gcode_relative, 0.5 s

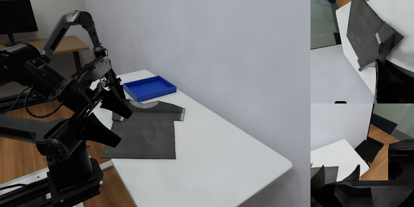R 99 -397 351, 61 -54 -58, -62 -78 8, 100. L 325 168 89, 16 -76 -63, -9 62 -78, 12. Camera -19 -734 602, 45 74 -50, 85 -52 0

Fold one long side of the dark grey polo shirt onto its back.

T2 G91 G1 X-2.8 Y12.7 Z-13.4 A3.3 B-1.5 C-0.8 S0.0
